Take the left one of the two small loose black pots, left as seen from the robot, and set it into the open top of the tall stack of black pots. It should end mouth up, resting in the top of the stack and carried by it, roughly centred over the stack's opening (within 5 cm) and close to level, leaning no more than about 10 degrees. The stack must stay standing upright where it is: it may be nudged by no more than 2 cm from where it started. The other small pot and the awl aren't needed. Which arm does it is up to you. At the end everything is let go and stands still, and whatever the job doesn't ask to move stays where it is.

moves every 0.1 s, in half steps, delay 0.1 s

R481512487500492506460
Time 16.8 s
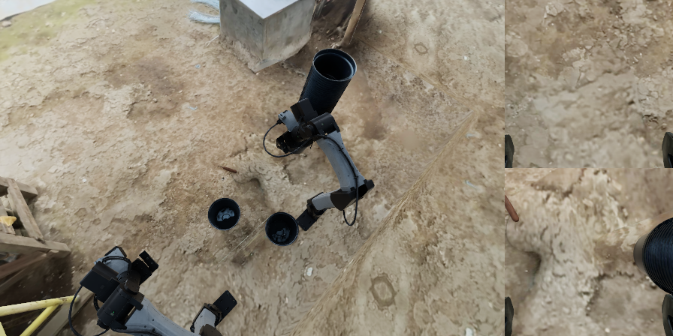C567 R534706373469590532574502567098 L404708250469589532573501568098

R462522476500484508460
R442532463500476514460
R426526453503468523464
R426520456505470524474
R422518457505470527492
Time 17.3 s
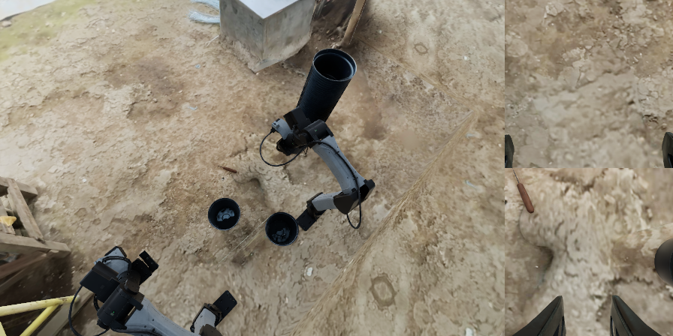C567 R527714367463589526566505575028 L404708250469589532573501568098

R417518459505470527500
R420518459503470528500
R422518457503470528500
R420516456505470530500
R422514454503470528500
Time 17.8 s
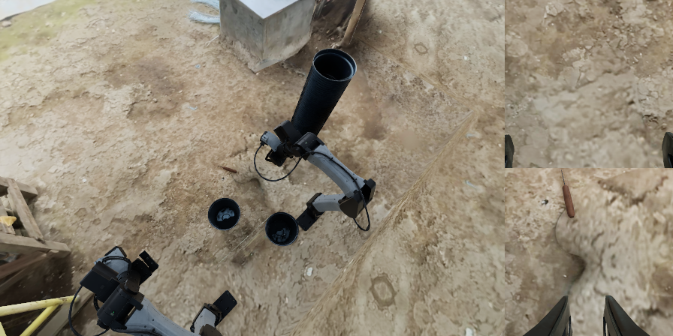C567 R515723359450585518550511586024 L404708250469589532573501568098

R422514454503470528500
R419512454503468531500
R422512454503470531500
R422512451503468531500
R420510450503468531500
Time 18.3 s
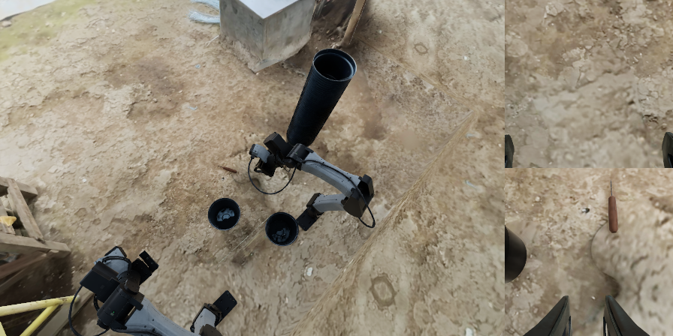C567 R503732350438578507531516594024 L404708250469589532573501568098

R423510450502468530500
R422516449502468530500
R420520447502466530500
R424518446502468530500
R426514447502468530500
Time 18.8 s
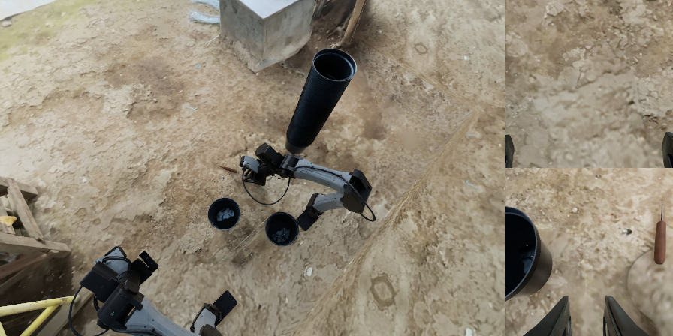C567 R491740340429570495511518598024 L404708250469589532573501568098

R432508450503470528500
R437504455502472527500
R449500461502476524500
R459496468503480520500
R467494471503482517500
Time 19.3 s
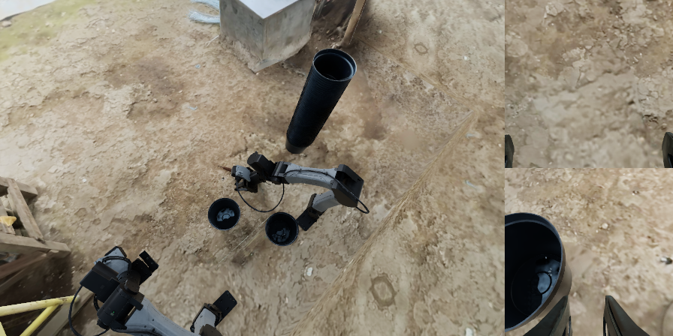C567 R481745333423562485496519598024 L404708250469589532573501568098

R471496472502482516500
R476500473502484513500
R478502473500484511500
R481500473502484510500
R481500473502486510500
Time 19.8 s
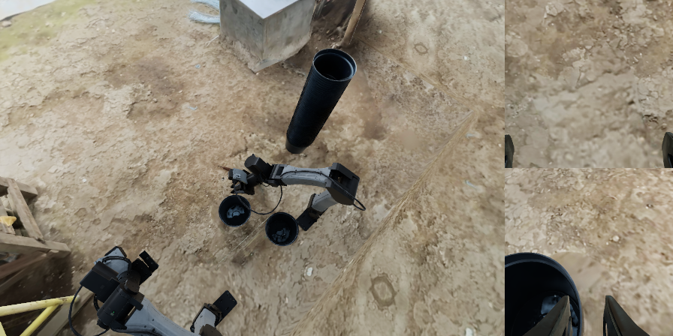C567 R477747331421558481489518598024 L404708250469589532573501568098

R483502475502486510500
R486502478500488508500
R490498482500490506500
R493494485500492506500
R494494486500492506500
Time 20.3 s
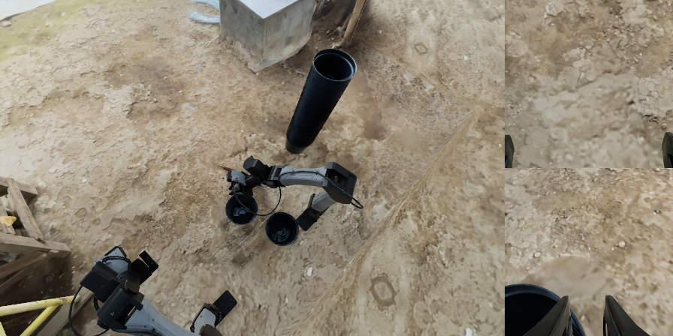C567 R475748329420556479486517598024 L404708250469589532573501568098

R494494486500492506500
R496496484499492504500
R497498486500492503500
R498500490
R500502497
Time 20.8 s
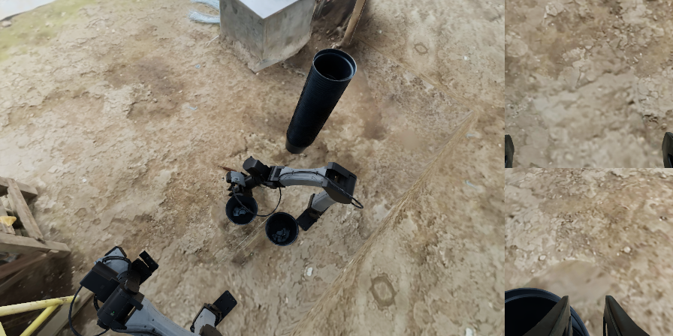C567 R474747327420555476482517597024 L404708250469589532573501568098

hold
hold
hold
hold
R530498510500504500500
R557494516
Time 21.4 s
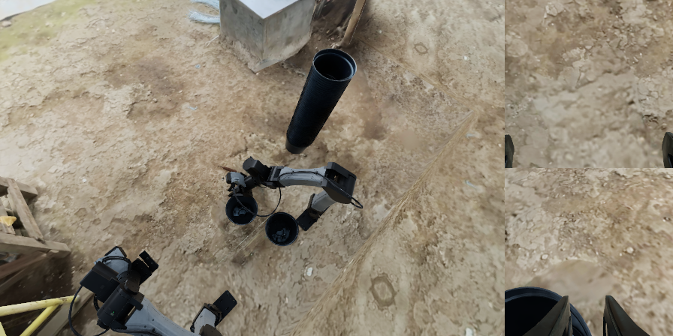C567 R475747327420555475481517597024 L404708250469589532573501568098

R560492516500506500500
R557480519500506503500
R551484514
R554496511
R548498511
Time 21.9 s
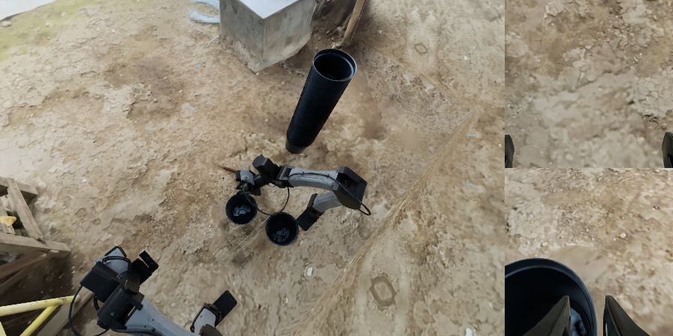C567 R484746330419553478484516597024 L404708250469589532573501568098

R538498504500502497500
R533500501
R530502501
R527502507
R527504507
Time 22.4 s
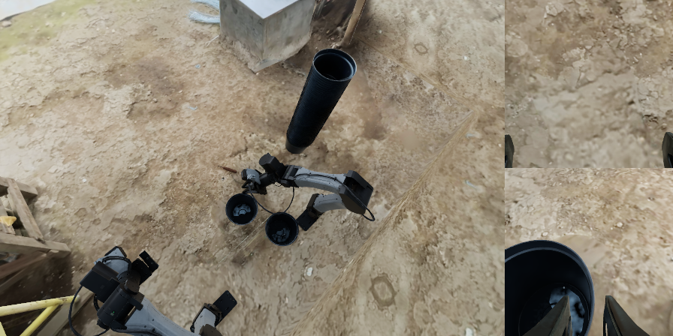C567 R490746331419554478484516598024 L404708250469589532573501568098

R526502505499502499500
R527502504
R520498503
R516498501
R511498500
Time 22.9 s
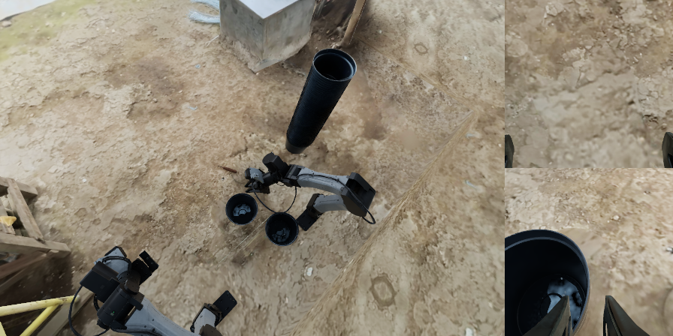C567 R493747332419554479485516598024 L404708250469589532573501568098

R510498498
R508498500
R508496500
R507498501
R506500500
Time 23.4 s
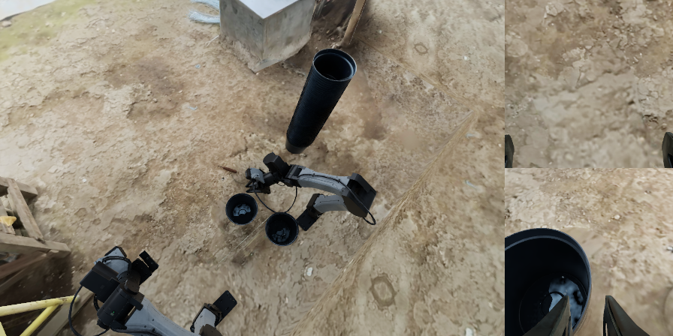C567 R494747332419554479485516598024 L404708250469589532573501568098

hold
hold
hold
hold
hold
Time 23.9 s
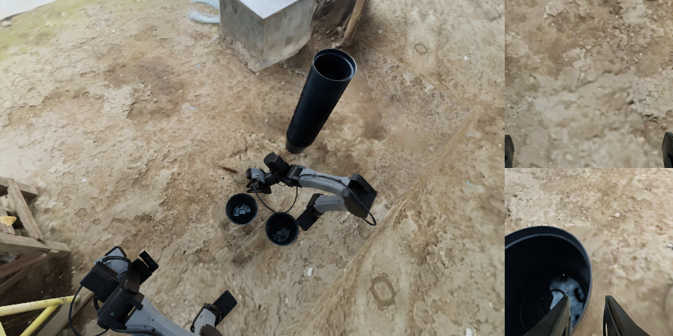C567 R495747332419554479485517598024 L404708250469589532573501568098

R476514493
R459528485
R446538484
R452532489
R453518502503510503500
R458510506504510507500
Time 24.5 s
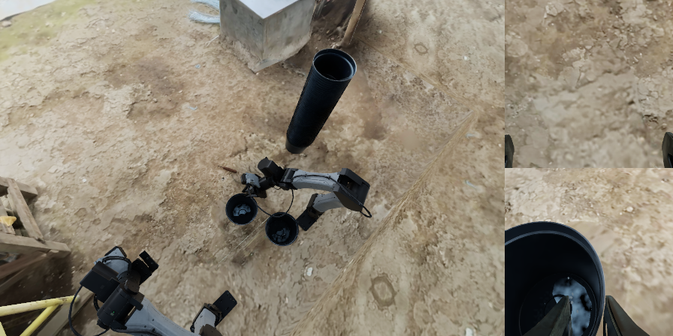C567 R489753328421556476483519597024 L404708250469589532573501568098

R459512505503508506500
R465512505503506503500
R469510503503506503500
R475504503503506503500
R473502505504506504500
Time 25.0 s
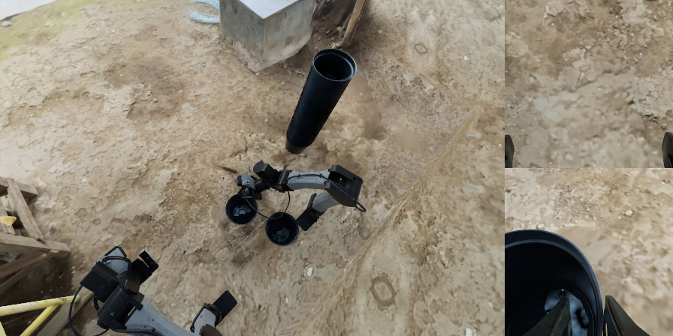C567 R485756327420556477485518597024 L404708250469589532573501568098

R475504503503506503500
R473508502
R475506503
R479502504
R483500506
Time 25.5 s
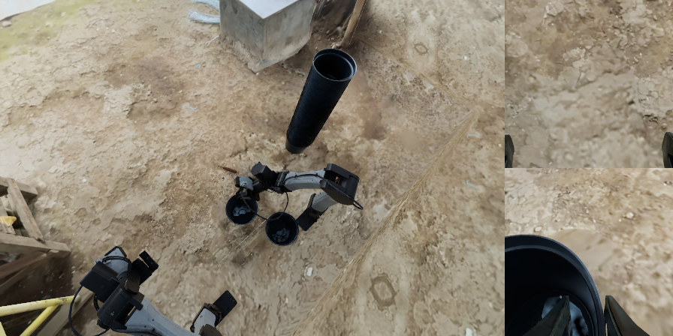C567 R483758327420555478485518597024 L404708250469589532573501568098

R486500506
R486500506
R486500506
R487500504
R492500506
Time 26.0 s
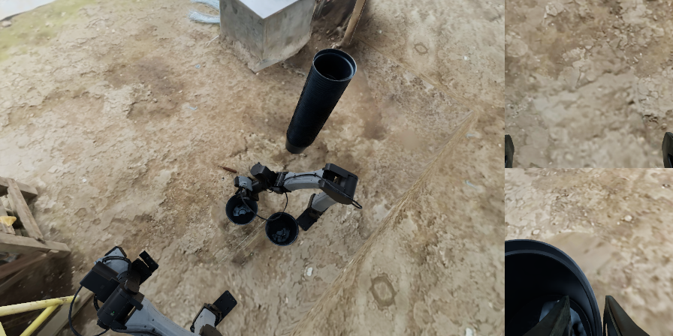C567 R482758327419555479486517597024 L404708250469589532573501568098

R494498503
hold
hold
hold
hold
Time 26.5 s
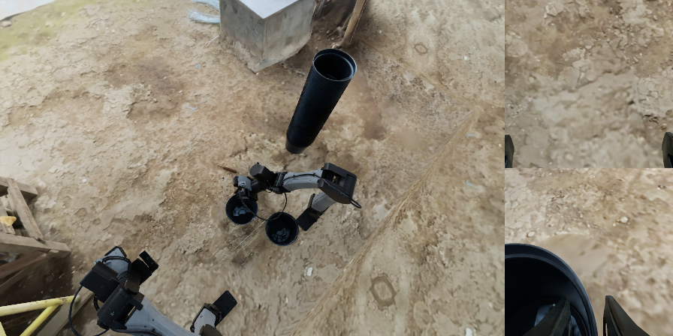C567 R481758328419555480487516598024 L404708250469589532573501568098

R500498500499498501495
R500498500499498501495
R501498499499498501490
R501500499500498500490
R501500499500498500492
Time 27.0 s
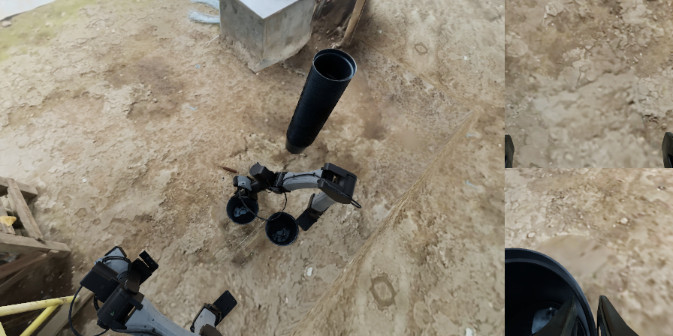C567 R480758328419555480487516598014 L404708250469589532573501568098

R501500499500498500494
R501500499500500500495
R501500499500500500495
R501500499500500500505
hold
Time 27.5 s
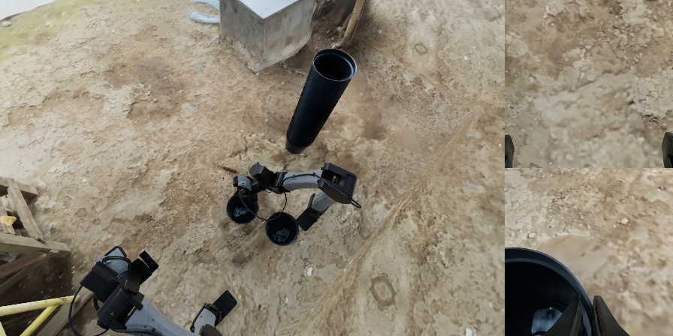C567 R480758327419555480487516598009 L404708250469589532573501568098

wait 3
R506488506501504501500
R509474511500506503500
R517448522503514506500
R524424532504522510500
R536394546506534511500
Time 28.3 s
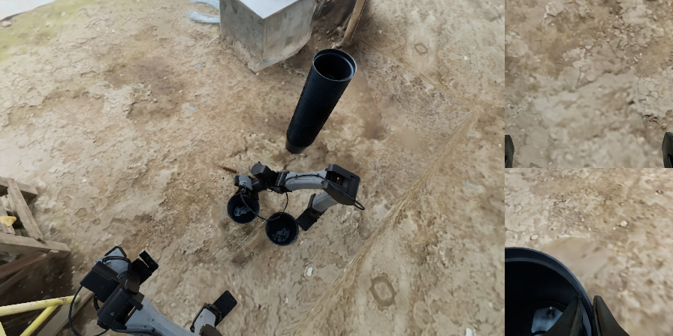C567 R482754328417553482488515598009 L404708250469589532573501568098

R543380556507542513500
R552372562506546511500
R555374564504548510500
R562382563503550508500
R566388561501550507500
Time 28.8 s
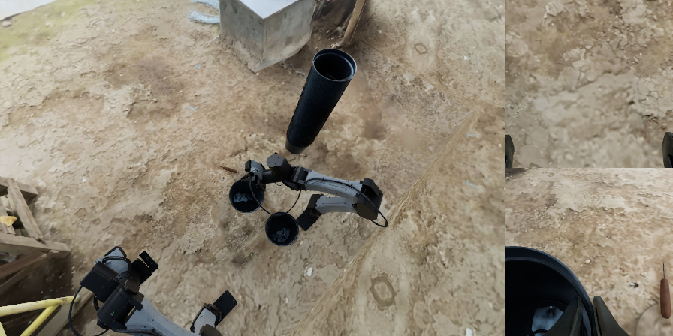C567 R490727337409542504509509599009 L404708250469589532573501568098

R571390559501550507500
R573386560502552510500
R576386557503552511500
R578386557503552511500
R581384557503552514500
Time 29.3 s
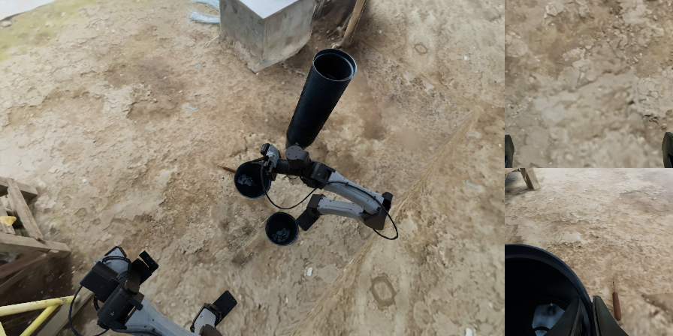C567 R502702345410532530534507594009 L404708250469589532573501568098

R583382556503552514500
R584382554503552514500
R587382551504552516500
R590382551504552516500
R590384551504554516500
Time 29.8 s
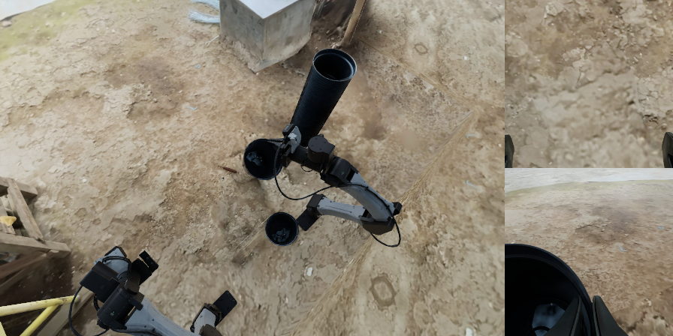C567 R517675353420519556558508581009 L404708250469589532573501568098

R587388551503554517500
R585392550503554517500
R590392548503554517500
R592388546504554518500
R594386544506556520500
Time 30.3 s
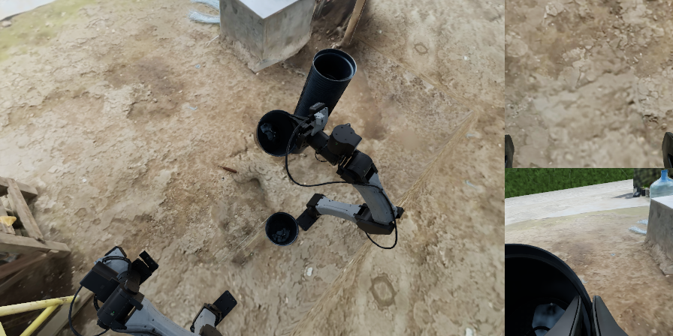C567 R532649361438507578578512561008 L404708250469589532573501568098

R595390543507556521500
R588406539506552520500
R581420534503548517500
R554456522500532511500
R533484515497520506500
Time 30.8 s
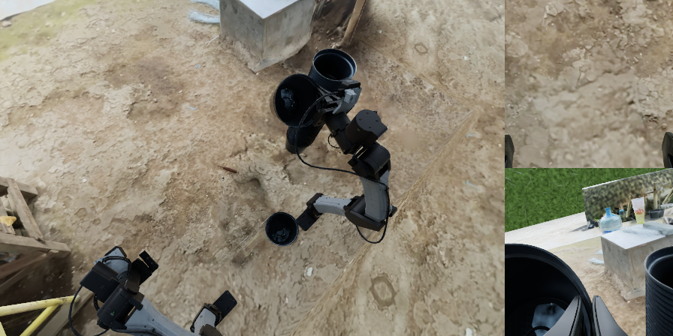C567 R546627367463494593591520537008 L404708250469589532573501568098

R519508510496512501500
R514506505497510503500
R513502504499508504500
R511502506499508504500
R510500504500506503500
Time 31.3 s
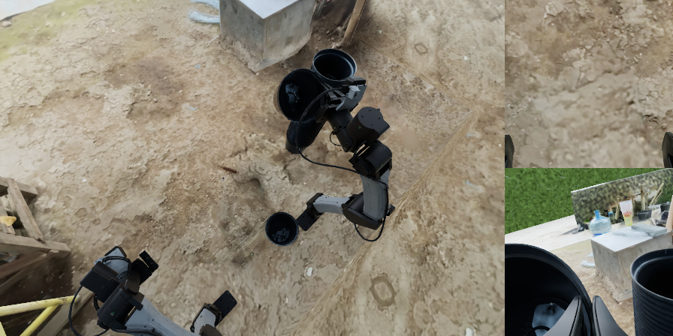C567 R549626368468495595592521532008 L404708250469589532573501568098

R506500503
R503498500
R501496499
R501494499
R500494500
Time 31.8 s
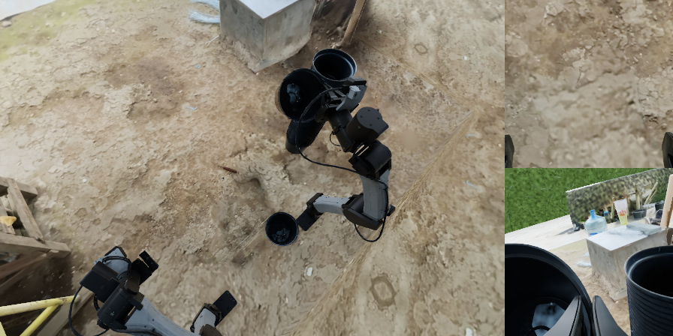C567 R550627369471495595593521530008 L404708250469589532573501568098

R499496499
R497498500
hold
hold
R517484508501504501500
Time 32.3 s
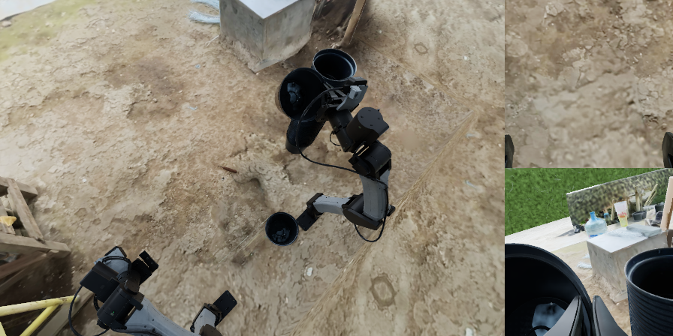C567 R550626369471494595593522530008 L404708250469589532573501568098

R536470518506508503500
R557448530510514507500
R558444537511512506500
R549448539510506504500
R536462543506500503500
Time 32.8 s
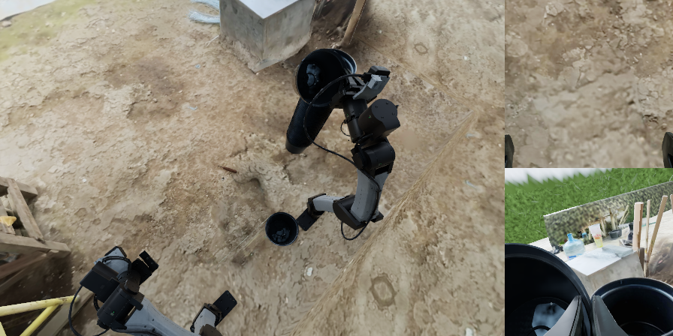C567 R564616374489485598596524515008 L404708250469589532573501568098

R523476539503496503500
R529484542503496503500
R537488548503500503500
R533486535504500504500
R530488535506500503500
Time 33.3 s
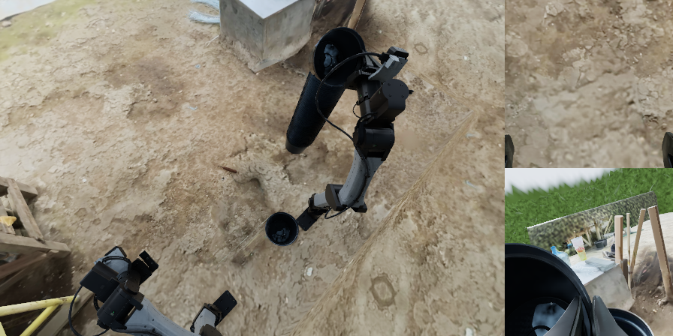C567 R576613386498483599596527507008 L404708250469589532573501568098

R534496542503504503500
R529498534
R526522545492506503500
R526538548483506503500
R525552546476510505500
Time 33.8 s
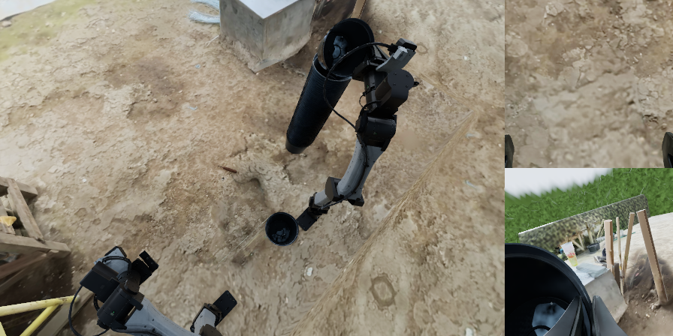C567 R582613393502483599596528503008 L404708250469589532573501568098

R525566546470512505500
R517558531475512503500
R512556522475512503500
R506552517475510503500
R504548518476510502500
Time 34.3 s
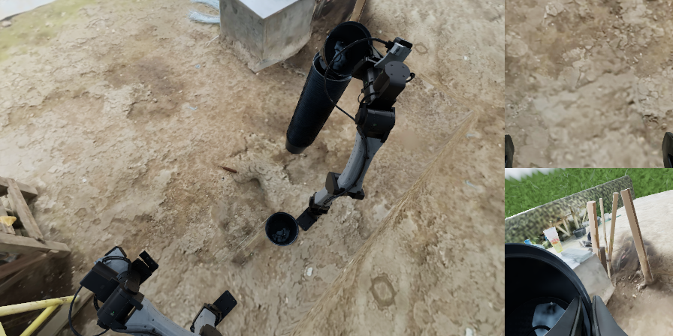C567 R586621399508496600595531493008 L404708250469589532573501568098

R506550520476508502500
R503550517479506502500
R502544513480504500500
R502536510483504500500
R500528506487504499500
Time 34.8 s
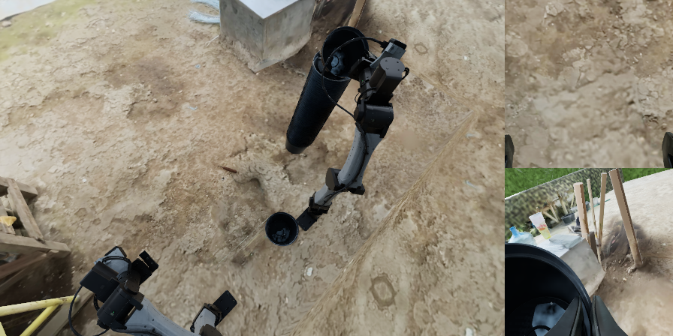C567 R587627402512506599594532487008 L404708250469589532573501568098

R499528507489502500500
R496530510487500499500
R497522506490500499500
R497518503492500500500
R499518504492500500500
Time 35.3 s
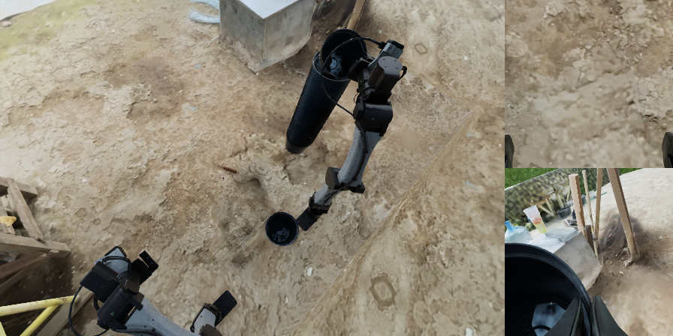C567 R587630403513510599594532485008 L404708250469589532573501568098

R499518504492500500500
R499516504493500499500
R499516504493500499500
R499516504493500499500
R499514504493500499500
R499514504493500499500
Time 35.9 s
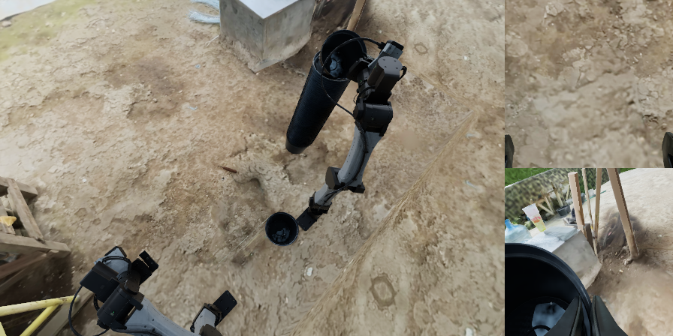C567 R587630403513511599594532484008 L404708250469589532573501568098

R499510504
R499510504
R501506504
R501504504
R501504504
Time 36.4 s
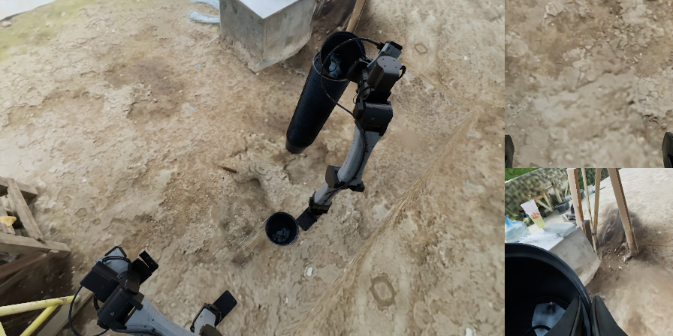C567 R586631403513513598594531484008 L404708250469589532573501568098

R501504504
R501504501
R501504501
R501504501
R501504501
R500504503
R501504501
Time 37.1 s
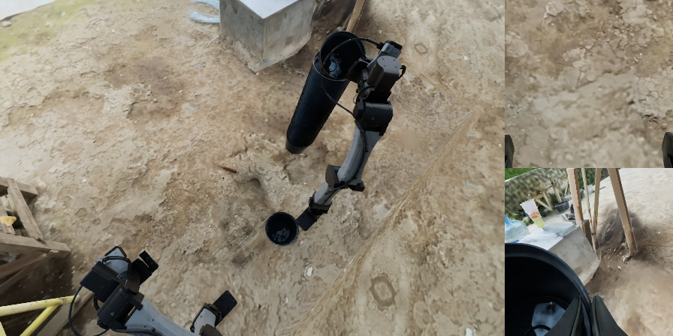C567 R586631403513513598594531484008 L404708250469589532573501568098

hold
hold
hold
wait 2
R499498493501500501500
R498496487
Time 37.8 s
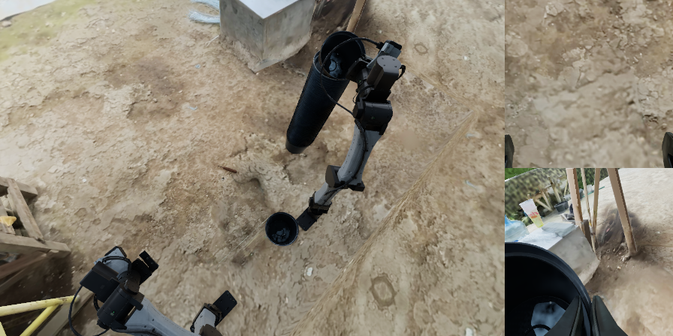C567 R586632404513513598594531484008 L404708250469589532573501568098

R498494487
R497494492
R499494493
R499494493
R499494493
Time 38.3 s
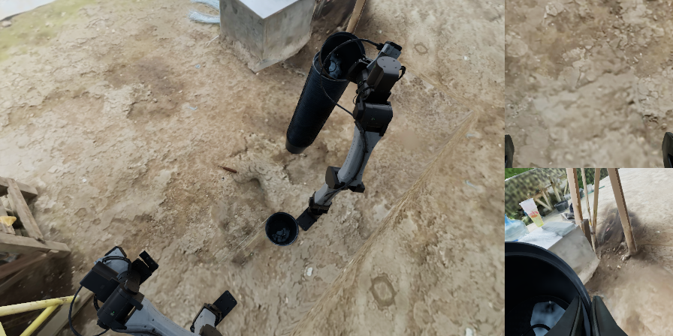C567 R586632403513513598594531484008 L404708250469589532573501568098

R500494494
R500494494
R500494494
R500494494
R499494496
R499494496
R499494499
R499494499
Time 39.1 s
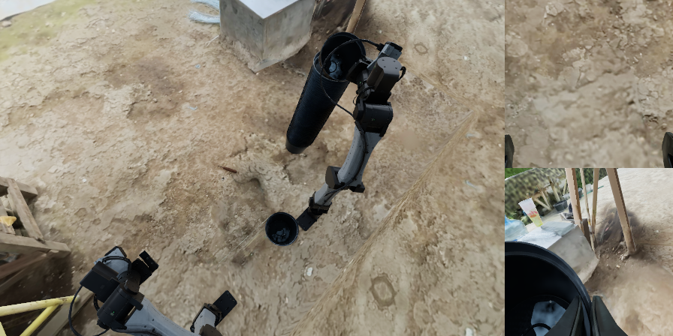C567 R586632402513514598594531483008 L404708250469589532573501568098

R497494500
R497494500
R497494500
R497494500
R497494500
R499494499
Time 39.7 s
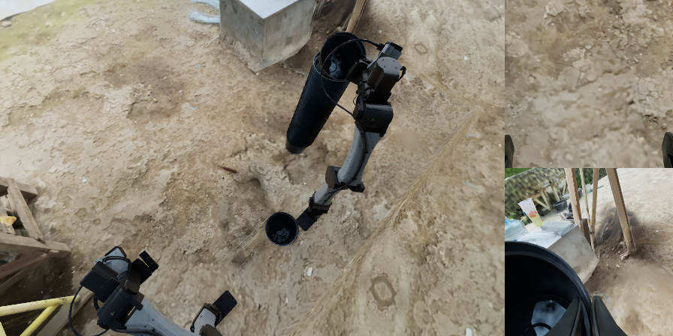C567 R586632402513514598594531483008 L404708250469589532573501568098

R499496499
R499496499
R500496500
R500494497
R500496497
R500496497
R500496497
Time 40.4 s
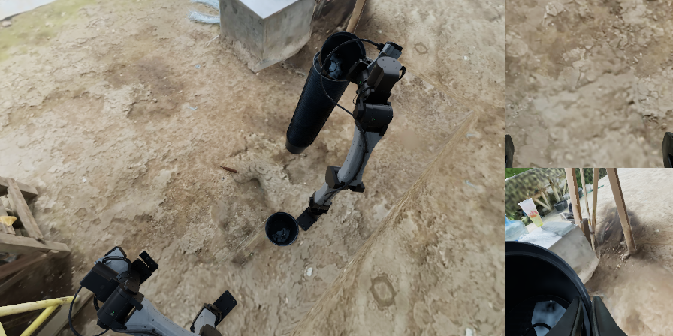C567 R586632403513514598593531483008 L404708250469589532573501568098

R500496497
R500496497
R499492496503500497500
R500490494
R500490494
R500492494
hold
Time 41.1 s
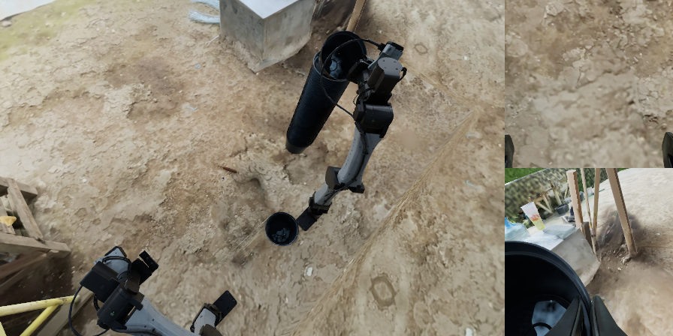C567 R586630401513511598594531484008 L404708250469589532573501568098

R501506504
R501506504
R501506504
R501506504
R501506504
R501506504
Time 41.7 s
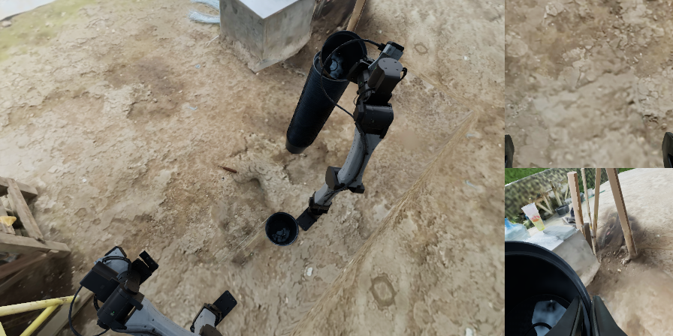C567 R586630401513511598594531484008 L404708250469589532573501568098

R501504504
R501504504
R501504504
R500504503
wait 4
R501500501501500501540
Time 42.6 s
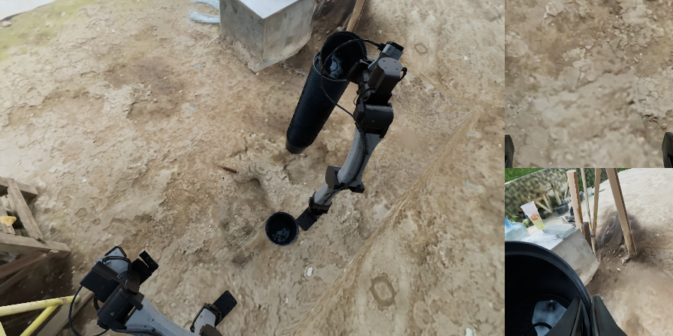C567 R586630401513512598594530484008 L404708250469589532573501568098

R501500501501500499540
R499486499507500490540
R496464490513498481540
R491446489519498469540
R489436492524496459522
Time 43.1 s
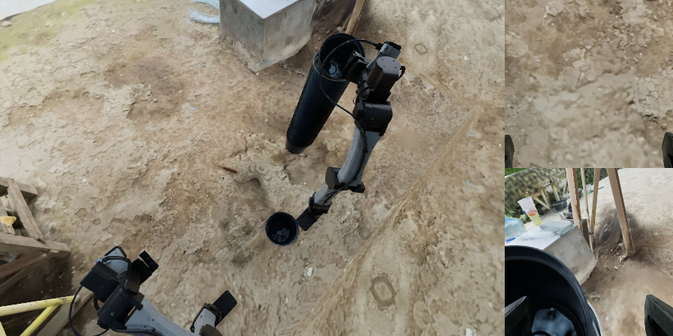C567 R586631403513512598595526484083 L404708250469589532573501568098

R484434502525498454507
R487432504525500452500
R484426504529502450500
R489426509529504450500
R487432516529506450500
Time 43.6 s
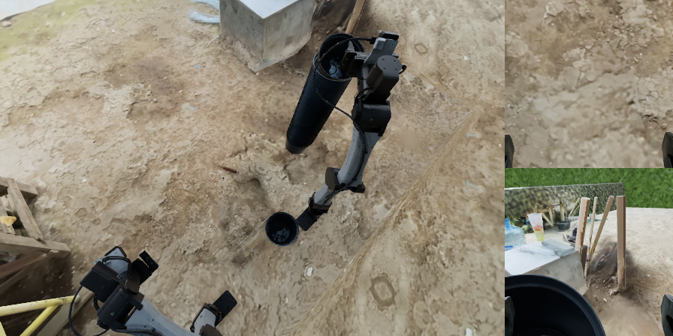C567 R583620404511495599599502489097 L404708250469589532573501568098

R487434516529508450500
R489438520528510452500
R489440520526512450500
R490446521525514452500
R489452523523516450500
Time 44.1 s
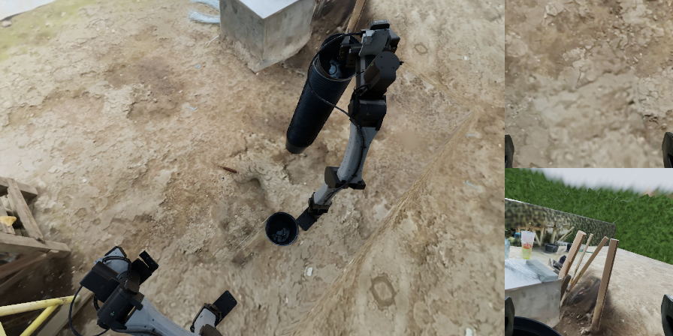C567 R580611407509477597595474485097 L404708250469589532573501568098

R493464518516516455500
R496476518512514459500
R499486521507514462500
R497492514505510474500
R497494511504506484500
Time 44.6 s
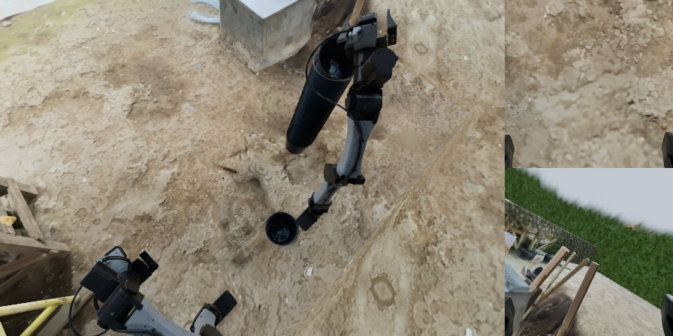C567 R579606411508467594584452476097 L404708250469589532573501568098

R497496506501504493500
R499496501
hold
R499504504
R499506504
